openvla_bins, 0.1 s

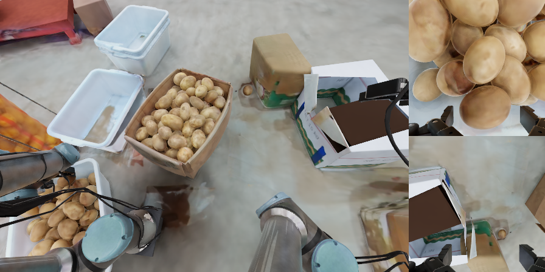R 425 -89 393, 6 -3 100, -99 -10 6, 88. L -652 199 754, -8 41 91, -92 33 -22, 88. Camera 933, -4 -44 -90

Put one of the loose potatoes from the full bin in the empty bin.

128 128 128 128 128 128 255 128 128 128 128 128 128 255
